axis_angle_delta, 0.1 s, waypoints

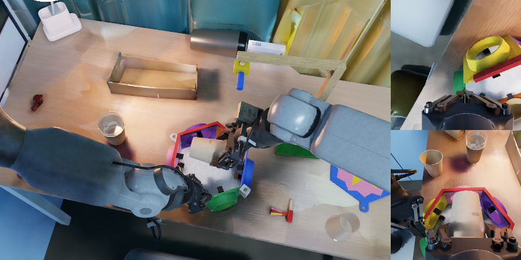R 477 3 165, 1 46 -89, 100 -3 -1, 67. L 379 -4 99, 23 -42 -88, 87 48 -1, 4. Camera 120 -13 1089, 40 7 -91, 18 -98 0

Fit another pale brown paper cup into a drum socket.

right position: 0.0 1.0 0.1; rotation: -0.26 -0.23 -0.94 0.3; gripper: 2.6
left rotation: 0.79 -0.10 -0.61 0.4; gripper: 0.0
